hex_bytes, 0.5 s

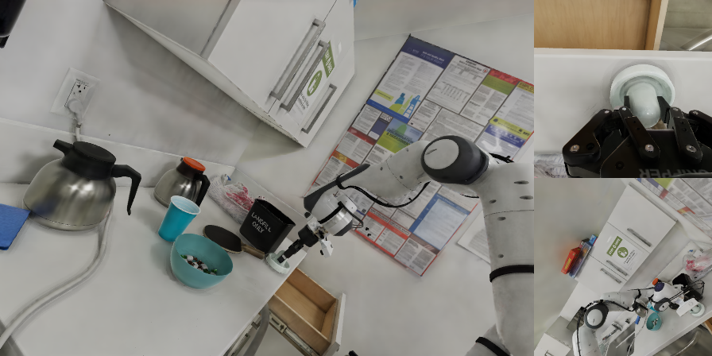R 303 371 955, -23 97 10, -38 0 -92, 44. Camera 415, 8 14 99, 85 -53 0

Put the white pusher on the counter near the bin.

80280682A7F88037FFF3E
